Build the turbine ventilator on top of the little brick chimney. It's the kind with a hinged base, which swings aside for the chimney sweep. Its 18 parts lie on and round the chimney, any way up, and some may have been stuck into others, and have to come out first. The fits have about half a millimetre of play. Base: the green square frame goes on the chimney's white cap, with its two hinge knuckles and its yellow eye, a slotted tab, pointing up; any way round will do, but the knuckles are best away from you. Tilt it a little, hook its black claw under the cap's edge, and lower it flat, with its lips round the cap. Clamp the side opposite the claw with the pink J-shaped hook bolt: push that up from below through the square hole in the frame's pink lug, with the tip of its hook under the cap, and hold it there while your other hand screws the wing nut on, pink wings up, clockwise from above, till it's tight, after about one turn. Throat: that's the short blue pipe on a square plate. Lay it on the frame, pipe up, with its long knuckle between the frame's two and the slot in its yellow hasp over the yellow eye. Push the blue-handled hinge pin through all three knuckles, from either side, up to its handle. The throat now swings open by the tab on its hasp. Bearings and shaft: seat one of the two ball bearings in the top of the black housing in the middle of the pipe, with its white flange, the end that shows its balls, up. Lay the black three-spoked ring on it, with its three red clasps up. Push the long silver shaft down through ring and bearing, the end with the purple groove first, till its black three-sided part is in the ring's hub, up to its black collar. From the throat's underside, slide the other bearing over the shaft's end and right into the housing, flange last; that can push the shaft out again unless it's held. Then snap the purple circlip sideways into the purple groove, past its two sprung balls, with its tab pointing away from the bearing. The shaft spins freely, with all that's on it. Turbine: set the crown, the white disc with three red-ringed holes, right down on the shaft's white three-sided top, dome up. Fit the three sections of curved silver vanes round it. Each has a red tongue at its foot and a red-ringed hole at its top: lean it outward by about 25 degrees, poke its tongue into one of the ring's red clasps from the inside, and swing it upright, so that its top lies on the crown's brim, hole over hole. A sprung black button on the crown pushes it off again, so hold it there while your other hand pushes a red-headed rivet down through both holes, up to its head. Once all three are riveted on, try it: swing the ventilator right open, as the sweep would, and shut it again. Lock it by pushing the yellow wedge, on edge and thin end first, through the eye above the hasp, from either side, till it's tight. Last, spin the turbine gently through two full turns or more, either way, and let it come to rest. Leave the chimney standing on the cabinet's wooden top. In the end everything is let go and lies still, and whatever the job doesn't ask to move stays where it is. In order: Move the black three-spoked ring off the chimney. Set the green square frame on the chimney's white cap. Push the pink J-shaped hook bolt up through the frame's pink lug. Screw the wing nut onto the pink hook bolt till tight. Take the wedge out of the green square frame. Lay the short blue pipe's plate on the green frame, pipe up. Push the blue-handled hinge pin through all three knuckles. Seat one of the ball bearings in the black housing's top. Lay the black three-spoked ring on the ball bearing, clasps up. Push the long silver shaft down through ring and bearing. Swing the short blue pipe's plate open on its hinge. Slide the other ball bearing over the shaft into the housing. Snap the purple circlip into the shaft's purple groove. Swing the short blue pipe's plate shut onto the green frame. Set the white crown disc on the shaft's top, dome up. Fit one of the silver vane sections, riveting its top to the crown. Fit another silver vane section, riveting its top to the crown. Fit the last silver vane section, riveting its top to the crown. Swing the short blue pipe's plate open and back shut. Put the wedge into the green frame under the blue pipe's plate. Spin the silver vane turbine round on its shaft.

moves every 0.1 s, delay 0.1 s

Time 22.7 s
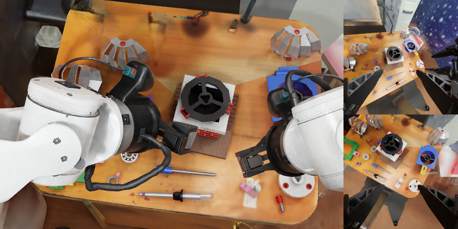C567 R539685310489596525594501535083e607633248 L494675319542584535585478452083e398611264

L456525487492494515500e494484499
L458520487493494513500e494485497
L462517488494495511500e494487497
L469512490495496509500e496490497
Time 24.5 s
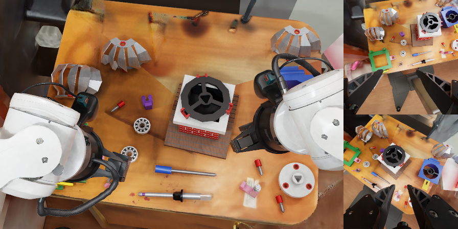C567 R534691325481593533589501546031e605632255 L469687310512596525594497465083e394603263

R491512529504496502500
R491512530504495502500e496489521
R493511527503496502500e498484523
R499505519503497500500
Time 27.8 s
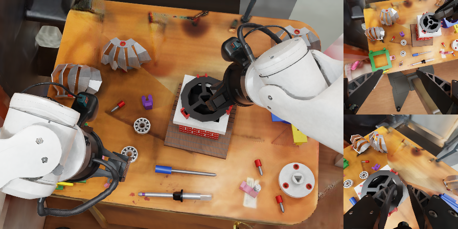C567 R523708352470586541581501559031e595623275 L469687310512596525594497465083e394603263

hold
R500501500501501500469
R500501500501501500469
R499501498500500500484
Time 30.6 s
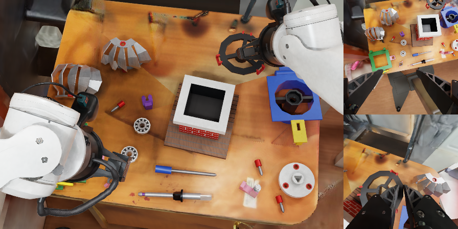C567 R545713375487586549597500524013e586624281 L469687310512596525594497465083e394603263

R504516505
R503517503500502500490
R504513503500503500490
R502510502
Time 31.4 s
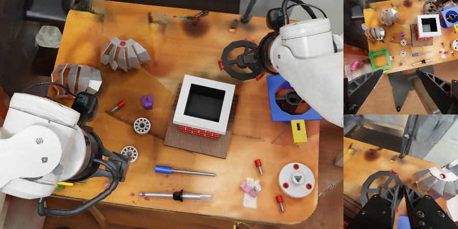C567 R547722377489586550598501520013e579628282 L469687310512596525594497465083e394603263

R501505503
R501505502
R501503502500501500490
hold
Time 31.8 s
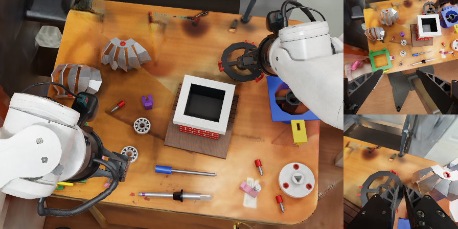C567 R547725377490586550598500519013e577629282 L469687310512596525594497465083e394603263

R500499502
R501498502
R500498501
R500498501
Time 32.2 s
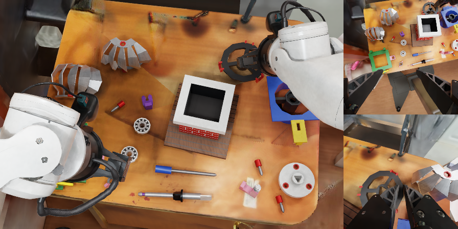C567 R547725377490586550598500519013e577629282 L469687310512596525594497465083e394603263

R500498502
R500498502
R500498502
R500498502
R500498502
R499498502
R500499502
hold
R500498501
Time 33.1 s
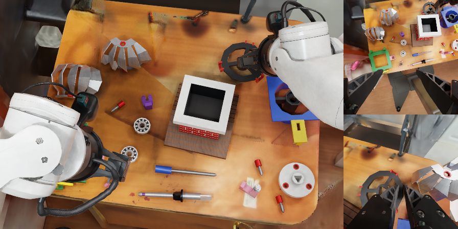C567 R547725377490586550598501519013e577629282 L469687310512596525594497465083e394603263

R499498501
R499498501
hold
hold
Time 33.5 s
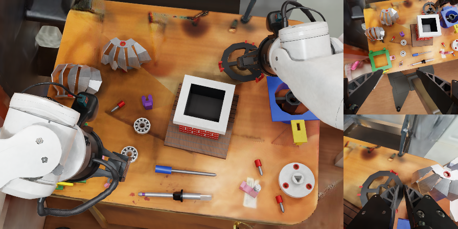C567 R547724377490586550598501519013e576629282 L469687310512596525594497465083e394603263

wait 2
R500505501 L499504502499506502460
R499511500499501500490 L499509504498513504460
R500512499 L499508504498510503473
R501509498 L499510504498510503492
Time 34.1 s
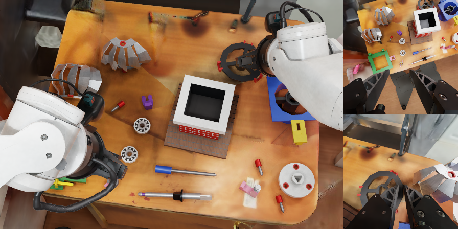C567 R547726378490586550598501518013e575629283 L469689311512597522589499455046e395603265

R502507499 L499512506498514505500
R501506499 L498510504498510504500
R500504499 L498509505499509503500
R501502499 L498512505498511504500e508492514
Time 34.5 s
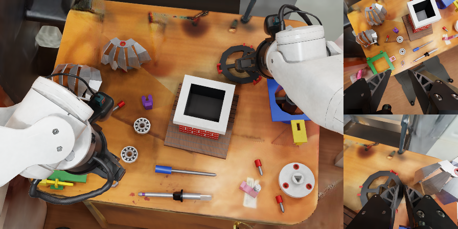C567 R547728378490586550598501518013e572630283 L468693313510598518581502441042e398603268

R500501499 L499512504498510503500e510489516
R500501499500499500519 L497511507499510504500
R500501499500499500519 L497513506498511504500
R500501499500500500514 L498513506498511504500
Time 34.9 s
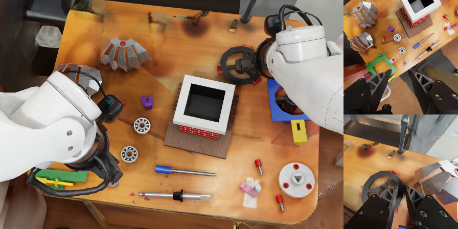C567 R547729377490586550598501518023e572630283 L468697315508599514570504429042e401601273

R500498497 L497513506498511504500e514487517
R501494495 L498513506498511504500e517482520
R501493494 L496511509499511504500
R499491493 L497512506499510503500
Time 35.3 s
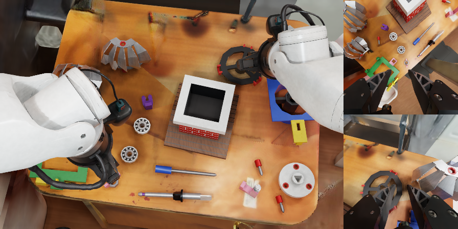C567 R548727377490586550598501518030e576629282 L468703317505599509557505418042e407597280

R499490492 L497511505499508503500
R499489491 L498510505499508503500e521484517
R500490492 L498509506499508503500e523481519
R499495495 L496509508499510504500
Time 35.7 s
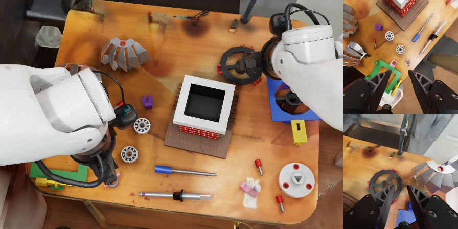C567 R548722373490586550598501518030e582628280 L467708319502600507544505410042e414594285

R499499498 L497512507499510504500
R499501498 L498511506499510504500
R500501498 L498508504499507503500e518492510
R500502499 L498507504499506502500e519491510
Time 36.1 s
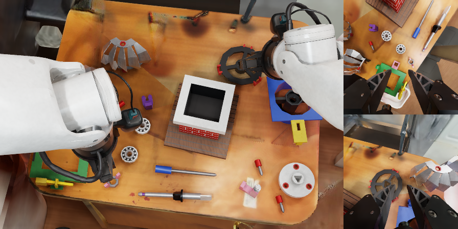C567 R548721373490586550598501518030e584628280 L467712320498600505532505405042e420592289

R500502499 L497507505499507503500
R500502499 L497508505499508503500
R500502499 L498507504499507502500
R500501499 L498506502499505502500
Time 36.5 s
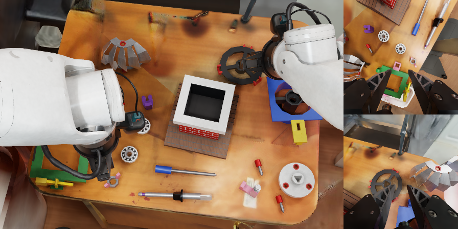C567 R548721373490586550598501518030e584628280 L467714322496600504521505402042e427590293

R500501499 L499506502499505502500e513498505
R500501499 L499506502499506502500e514498505
R500501499 L498505503500506502500
R500501499 L498504503500505502500
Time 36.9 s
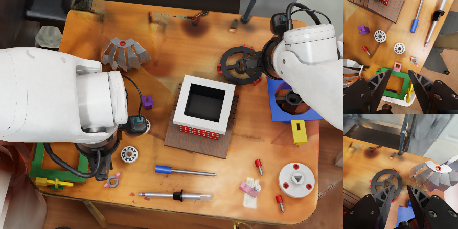C567 R548721373490586550598501518030e584628280 L466717323493600503513504401042e431590294

R500501499 L499504502499504502500
L499505502499504502500
L499505501499505501500
L499503500499503501500
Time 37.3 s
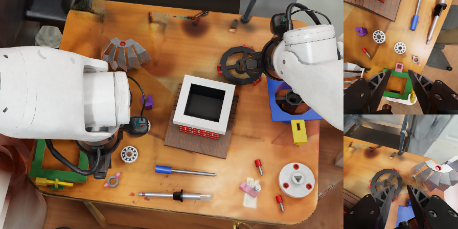C567 R548721373490586550598501518030e584628280 L466718324491600502507503400042e434590295

L499503500500503501500
L499504501500504501500
L499505500499505502500
L499505501499505502500
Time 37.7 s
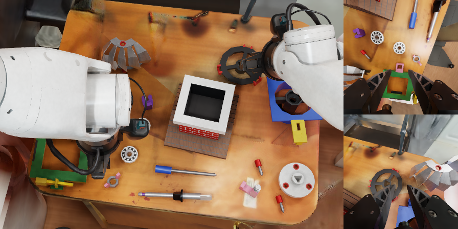C567 R548721373490586550598501518030e584628280 L466719324490599502501503400042e437590296

L499505501499505502500
L498504501499505502500
L500504501499505501500
L499503501499503501500
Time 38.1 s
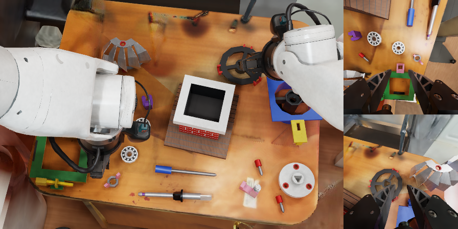C567 R548721373490586550598501518030e584628280 L466720325488599502494501400042e439591296

L499502500
hold
hold
hold
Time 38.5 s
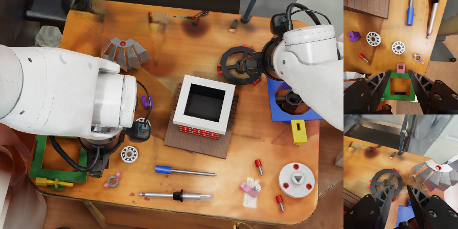C567 R548721373490586550598501518030e584628280 L466721325487599502493501400042e440592297

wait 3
L499504500
L499508500
L499509499
L499508500
L499507501
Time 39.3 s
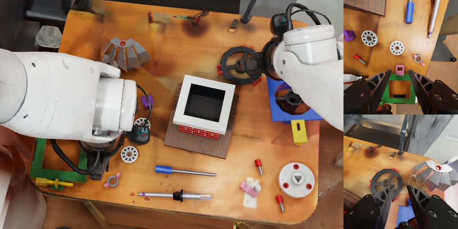C567 R548721373490586550598501518030e584628280 L465724325487599501493500400042e441594297

L499506501
L499505501
L499505501
L499504501
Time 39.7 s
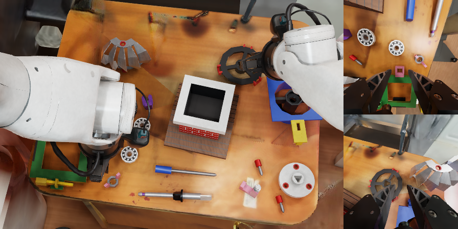C567 R548721373490586550598501518030e584628280 L465726325487599501493500400042e441596297

L499504501
L500504501
L500503501
L500502501
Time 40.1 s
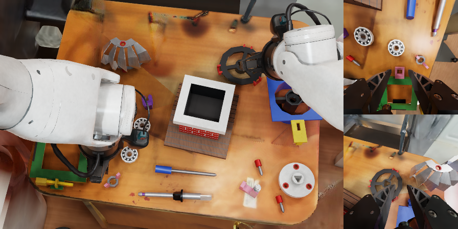C567 R548721373490586550598501518030e584628280 L465728325487599501493500400042e442597297

L499503501
L499504500
L499504500
L500504501
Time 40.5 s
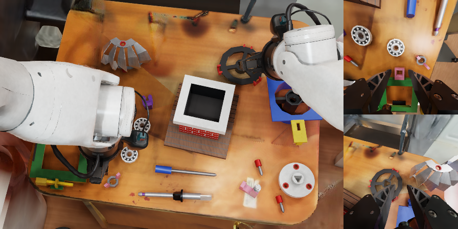C567 R548721373490586550598501518030e584628280 L464729325487599501493500400042e442598296

L500504501
L500502501
L499502501
L499502501
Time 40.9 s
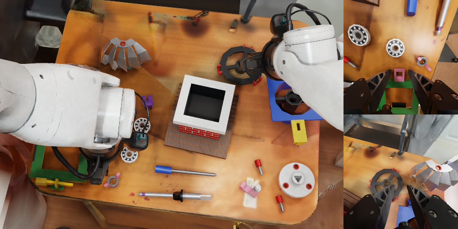C567 R548721373490586550598501518030e584628280 L464731325487599501493500400042e442599296

hold
hold
L500500501500501499460
L500500501500501499460
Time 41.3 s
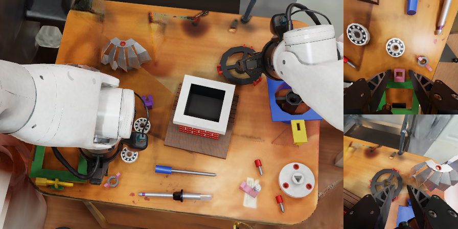C567 R548721373490586550598501518030e584628280 L464731325488599501492500400028e442600296

L499500500500499500472
L499500500500499500477
L499499500500499500477
L499499501500500500477
L500500501
L500500500
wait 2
R499496496499499502500 L500494500
R499491492498498504500 L501489500500502500490
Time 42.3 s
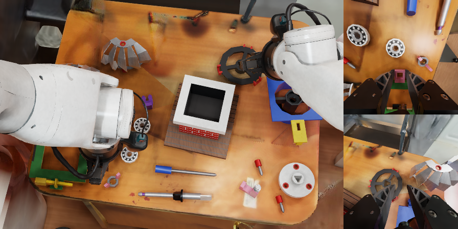C567 R548721372489587549598502519030e585627279 L464731324488599501491500400024e442599296

R499488492498497506500 L501486502
R498487493499497507500 L501486501500502500490
R499486493499498506500 L501486501500502500490
R499489495499499504500 L500490501
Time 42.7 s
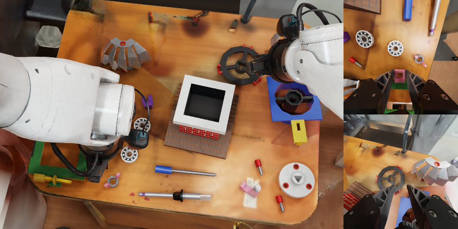C567 R548717368480587546597511522030e591625277 L465725325488599502488500401024e441595297

R498489495499499504500 L500492501500503500490
R498488494499498505500 L502491501499505500490
R499487494499498505500 L504489501499505500490
R499486493499498505500 L504489501500505499490
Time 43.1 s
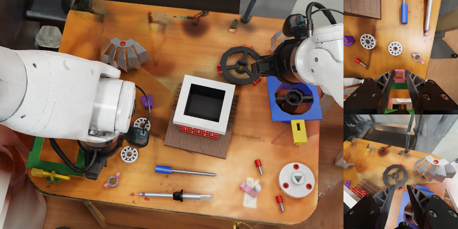C567 R547713365474586544596517524030e595624275 L466723325488599501483499401024e441591297

R498485493499498505500 L503490501500505499490
R499486493499498505500 L503490501499504500490
R498489496499499504500 L503492501499503500490
R499489495499499504500 L504493502500504500490
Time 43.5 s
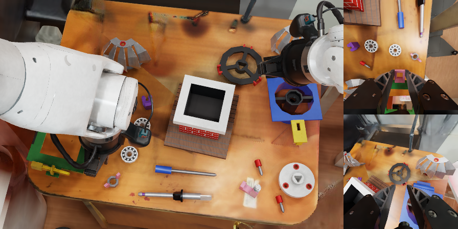C567 R547708361467585541593524526030e600621272 L468719325489599501477498403024e442588297

R498487494499498504500 L504493501500505500490
R500486494499499504500 L505492501500506499490
R498485493499499505500 L504492501499506499490
R499486493499498505500 L504492501499505500490
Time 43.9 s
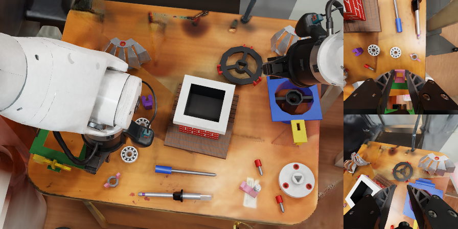C567 R547704358461584538591530528030e604619269 L469716325490600501469498405024e443585297

R499487493499498504500 L505491502500505500490
R499486493499499504500 L505491501500506499490
R499490497500499503500 L503495501500504500490
R499491497500499503500 L503495501499503500490
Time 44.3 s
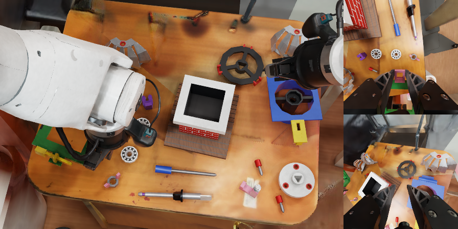C567 R546700355455582535589536530030e607617267 L471713325491600501462498408024e444582297

R499488494499498504500 L504494501499504500490
R500486493499498504500 L504493503500505500490
R499486494500499504500 L505493502500506499490
R498486493499499505500 L505493501500506499490
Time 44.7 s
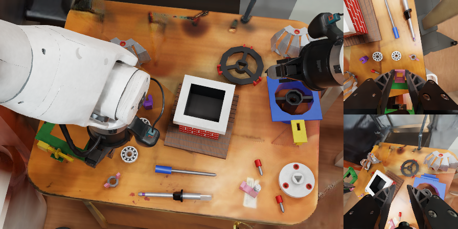C567 R546696352451580533586540531030e609615265 L473712325492600501456497410024e445581297

R499487492499498505500 L505493501500505500490
R500487492499498504500 L506493501499505500490
R500491496 L504495502500503500490
R499490497500499503500 L504495503500504500490
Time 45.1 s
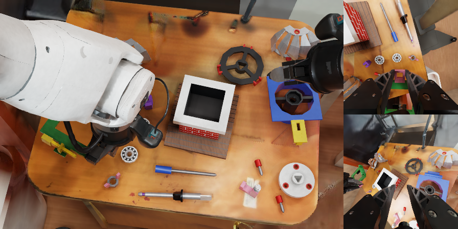C567 R546692348445578530583546532030e612613263 L475709325492600500450496414024e446579297

R498488494499499505500 L506494502500505499490
R500487493499499505500 L506493502500506499490
R499487493499498505500 L506493502500506500490
R499487493498498505500e505490498 L507494502499506500490
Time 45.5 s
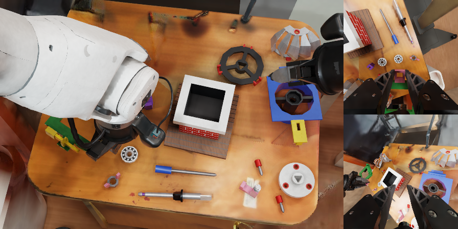C567 R545687344439574527578552534030e614611260 L477707326493600500442496418024e448577297

R499486493499498505500e505489498 L507494502499506499490
R500489495500498503500 L505494503500504500490
R500490494499498504500 L506494502500505500490
R499488493498498505500 L509494502500507499490
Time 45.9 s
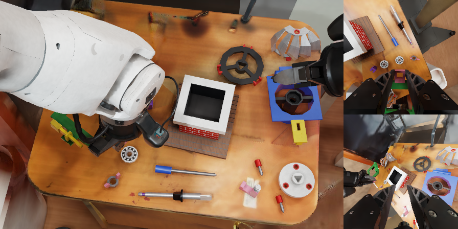C567 R545682341433571524574558535030e615608259 L480705326493600499436495423024e450576297

R501488493498498505500 L509493503500507499490
R499487493499498506500 L509493502499507499490
R500487493499498506500 L510493503499507499490
R500491495499499504500 L507494503500505499490
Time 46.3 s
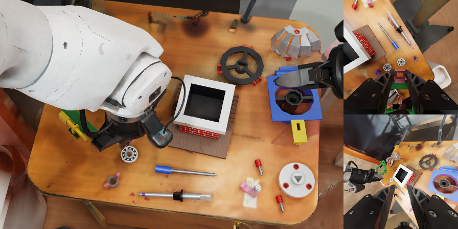C567 R545678338428566520568564535030e616607258 L482704326494600499429495430024e451574296

R501496500 L509494503500507499490
R500497501 L513494503499510499490
R499498501 L515493504499511499490
R499498501e500494503 L511493504500508499490
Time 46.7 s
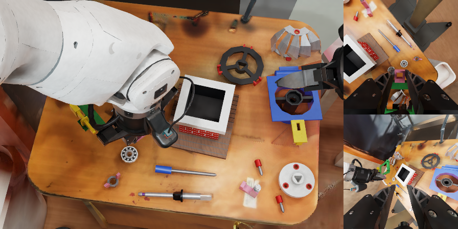C567 R545677337426565519567566535030e617606257 L487702327495600497420495441024e454573296

R500498502e500494504 L511494503500508499490
R501498502 L514494503500511499490
R500499502 L516494504499512499490
L511495503499508499490
